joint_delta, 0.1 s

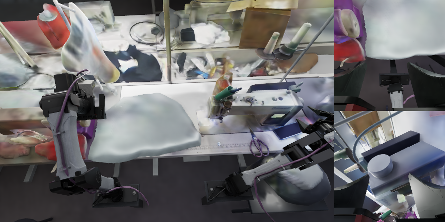R joints -72 133 105 -18 -62 62, 321 -722 153, 94 -3 -33, -31 25 -92, 86. L joints 11 86 111 -87 6 10, 275 325 313, 49 -1 -87, -1 -100 1, 87. Camera -108 10 932, 54 0 -84, -4 -100 -3

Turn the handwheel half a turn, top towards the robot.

R523512699230597312501
